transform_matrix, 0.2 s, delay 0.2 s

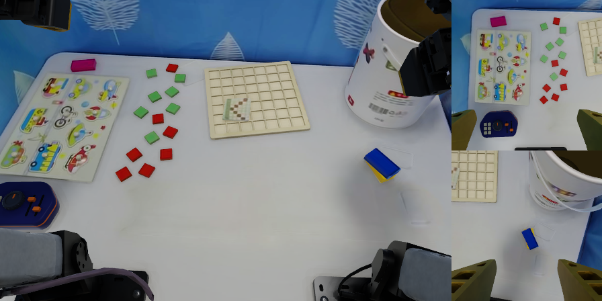R 243 -273 227, 40 7 -91, 18 -98 0, 56. L 269 271 300, 45 0 -89, -1 -100 -1, 94. Camera -81 -12 539, 55 4 -83, 4 -100 -3
right matrix: 0.896 0.183 0.404 0.243 0.168 -0.983 0.074 -0.273 0.411 0.002 -0.912 0.227; gripper: 0.056
left matrix: 0.894 -0.012 0.448 0.269 -0.013 -1.000 -0.001 0.271 0.448 -0.005 -0.894 0.300; gripper: 0.094

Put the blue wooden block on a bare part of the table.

right matrix: 0.840 0.380 0.387 0.234 0.345 -0.925 0.160 -0.269 0.419 -0.001 -0.908 0.176
